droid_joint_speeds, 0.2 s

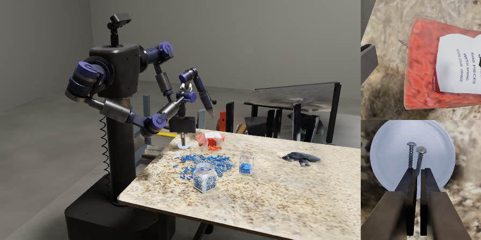R joints 151 -107 -143 -60 39 102 -25, 305 121 27, 5 7 -100, 99 14 6, 3. L joints 60 95 -61 -116 14 132 -55, 434 309 154, 38 14 -91, 35 -94 0, 86. Camera 937 -1677 874, -32 88 -34, 94 34 0

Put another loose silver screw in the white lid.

[0.00, 0.00, -0.02, 0.02, 0.00, 0.00, -0.02, 1.00, 0.00, 0.00, 0.00, 0.00, 0.00, 0.00, 0.00, 0.04]
